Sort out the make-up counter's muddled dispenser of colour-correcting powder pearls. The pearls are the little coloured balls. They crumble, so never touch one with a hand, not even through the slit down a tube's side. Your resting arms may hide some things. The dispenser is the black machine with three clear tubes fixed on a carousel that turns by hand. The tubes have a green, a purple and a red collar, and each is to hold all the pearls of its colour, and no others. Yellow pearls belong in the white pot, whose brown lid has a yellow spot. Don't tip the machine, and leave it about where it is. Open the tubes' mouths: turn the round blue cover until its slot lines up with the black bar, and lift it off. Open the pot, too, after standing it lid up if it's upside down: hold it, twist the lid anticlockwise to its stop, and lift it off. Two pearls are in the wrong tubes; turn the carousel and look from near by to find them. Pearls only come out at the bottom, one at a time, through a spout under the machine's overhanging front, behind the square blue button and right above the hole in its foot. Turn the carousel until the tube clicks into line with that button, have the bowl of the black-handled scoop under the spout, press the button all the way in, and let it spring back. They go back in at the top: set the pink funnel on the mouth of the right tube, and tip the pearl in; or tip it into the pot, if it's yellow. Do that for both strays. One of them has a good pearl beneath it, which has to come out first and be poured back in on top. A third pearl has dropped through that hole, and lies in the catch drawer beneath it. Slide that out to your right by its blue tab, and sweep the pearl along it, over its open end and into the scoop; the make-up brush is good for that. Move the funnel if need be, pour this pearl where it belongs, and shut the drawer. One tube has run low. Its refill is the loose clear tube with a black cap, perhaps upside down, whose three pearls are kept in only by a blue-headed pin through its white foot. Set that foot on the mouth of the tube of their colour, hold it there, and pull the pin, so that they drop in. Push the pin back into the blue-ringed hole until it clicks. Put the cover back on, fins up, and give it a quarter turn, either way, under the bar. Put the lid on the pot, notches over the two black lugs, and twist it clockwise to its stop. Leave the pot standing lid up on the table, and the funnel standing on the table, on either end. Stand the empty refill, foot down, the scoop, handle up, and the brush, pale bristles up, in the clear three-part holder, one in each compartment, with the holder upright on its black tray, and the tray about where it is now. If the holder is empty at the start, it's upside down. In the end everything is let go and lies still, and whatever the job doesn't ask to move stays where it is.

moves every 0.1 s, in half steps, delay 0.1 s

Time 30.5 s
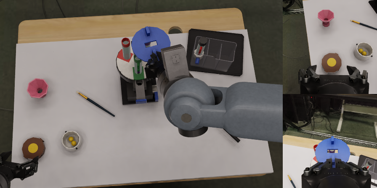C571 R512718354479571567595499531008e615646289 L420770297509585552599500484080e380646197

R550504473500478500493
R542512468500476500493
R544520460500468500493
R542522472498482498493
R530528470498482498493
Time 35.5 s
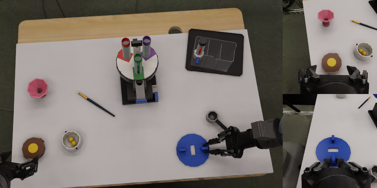C571 R551784305431572494491500600022e644664262 L420770297509585552599500484080e380646197

hold
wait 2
R504488500
R512478501
R526460505
R536444508
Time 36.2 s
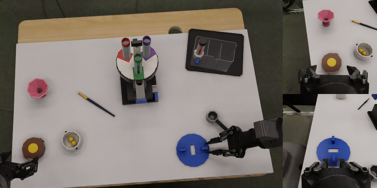C571 R553781304431572493491500600024e645662260 L420770297509585552599500484080e380646197

R532440530502508502514
R523442549502514502514
R509456561502516502510
R500466570502520504500e502508496
R500476570502520504500e500514498
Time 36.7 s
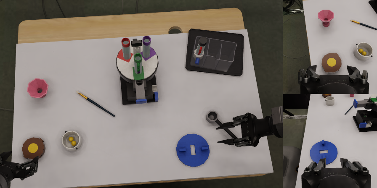C571 R559769314430571501501500600038e649658254 L420770297509585552599500484080e380646197

R500478570502520504500
R500480572502522502500
R496478574502522502500
R498484546502512502500
R500482546502512502500
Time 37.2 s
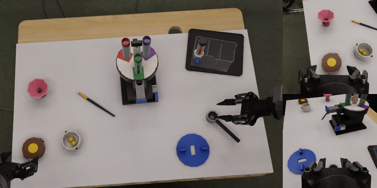C571 R559764331429569514519499598038e648660255 L420770297509585552599500484080e380646197

R499480564500518504500
R496474576502522504500
R501484548502514502500e498514502
R500484544502512502500e498516502
R501484560500518502500
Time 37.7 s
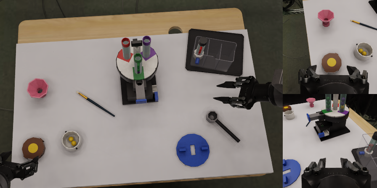C571 R558760344430568524532499595038e646661258 L420770297509585552599500484080e380646197

R498476574502520504500
R498482546502512502500
R500484546502514502500
R499478562502520504500
R496476570502520504500
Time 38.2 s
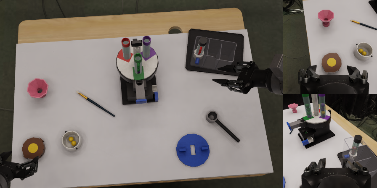C571 R558756358434566535546500589038e644663261 L420770297509585552599500484080e380646197

R500484544502512502500e494516508
R500486538502510502500e494516504
R502490540500512502500
R500486540500512502500
R500486534502510502500
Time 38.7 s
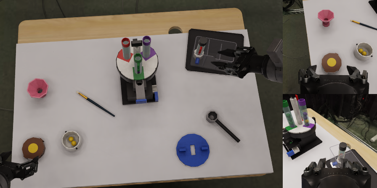C571 R557753369437565543557500582038e642665264 L420770297509585552599500484080e380646197

R501488528502508502500
R499490522500506502500
R499492514
R501492514
R501490516502504500500
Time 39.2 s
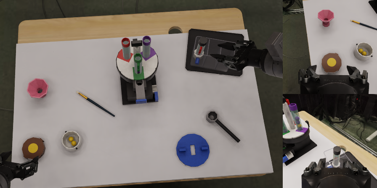C571 R557752374439564546561500580038e640666266 L420770297509585552599500484080e380646197

R499490516502506502500
R495490514
R495492514500504502500
R499494512
R502494506
